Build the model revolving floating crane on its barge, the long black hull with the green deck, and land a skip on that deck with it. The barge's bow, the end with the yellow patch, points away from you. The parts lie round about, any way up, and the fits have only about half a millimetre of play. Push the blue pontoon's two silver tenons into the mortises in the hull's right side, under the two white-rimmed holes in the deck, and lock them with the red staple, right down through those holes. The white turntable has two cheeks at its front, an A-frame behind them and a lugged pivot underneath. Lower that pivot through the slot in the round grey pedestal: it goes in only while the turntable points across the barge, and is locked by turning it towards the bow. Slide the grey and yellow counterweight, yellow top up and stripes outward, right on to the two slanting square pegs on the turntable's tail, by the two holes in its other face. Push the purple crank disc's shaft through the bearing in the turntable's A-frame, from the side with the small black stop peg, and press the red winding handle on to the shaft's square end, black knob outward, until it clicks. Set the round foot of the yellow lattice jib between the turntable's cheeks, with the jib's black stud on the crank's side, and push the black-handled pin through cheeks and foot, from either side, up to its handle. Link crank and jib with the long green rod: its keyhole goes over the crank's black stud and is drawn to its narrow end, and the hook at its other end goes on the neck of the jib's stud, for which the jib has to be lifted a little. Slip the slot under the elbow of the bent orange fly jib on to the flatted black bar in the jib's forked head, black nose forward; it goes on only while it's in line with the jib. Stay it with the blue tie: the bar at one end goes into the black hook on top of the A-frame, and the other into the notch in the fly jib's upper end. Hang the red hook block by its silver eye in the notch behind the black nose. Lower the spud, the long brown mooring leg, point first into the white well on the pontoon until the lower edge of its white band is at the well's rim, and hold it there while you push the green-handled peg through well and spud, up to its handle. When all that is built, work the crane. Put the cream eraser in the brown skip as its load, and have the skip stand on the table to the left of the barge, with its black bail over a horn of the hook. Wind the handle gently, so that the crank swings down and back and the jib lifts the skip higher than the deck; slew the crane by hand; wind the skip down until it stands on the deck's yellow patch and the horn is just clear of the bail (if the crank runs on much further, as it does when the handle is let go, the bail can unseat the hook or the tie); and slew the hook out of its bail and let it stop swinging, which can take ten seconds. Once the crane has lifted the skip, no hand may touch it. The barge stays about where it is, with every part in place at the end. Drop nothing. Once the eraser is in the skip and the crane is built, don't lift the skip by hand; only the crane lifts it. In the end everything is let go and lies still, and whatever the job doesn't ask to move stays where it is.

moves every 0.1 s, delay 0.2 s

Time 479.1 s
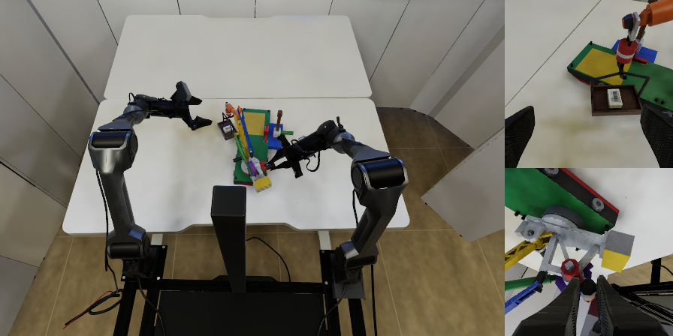C560 R521710370432573495541533415014 L462707425578552535541500409099

hold
hold
hold
hold
hold
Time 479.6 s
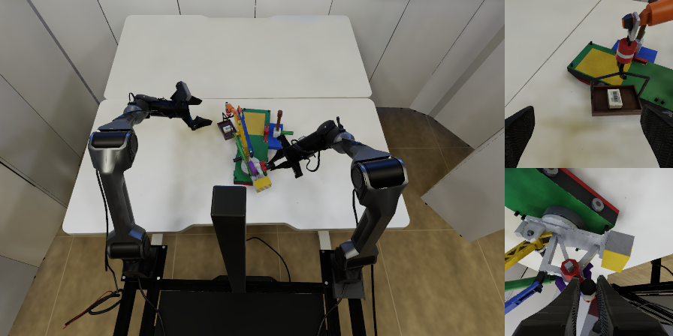C560 R521710370432573495541532415014 L462707425578552535541500409099

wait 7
R500500500500501500500
R500499500
R499499499500503500500
R499499498500504500500
R498498498500505500500
R497495498500506501500
R496493499500507501500
R495493499500508501500
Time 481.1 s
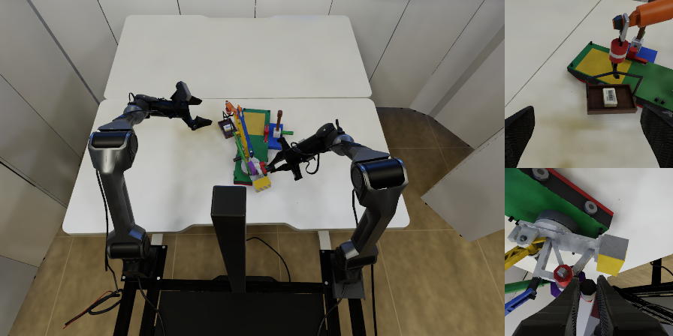C560 R521712369433574496538530413014 L462707425578552535541500409099

R495492498500509501500
R494492498501510502500
R494492498501510502500
R494492498500511501500
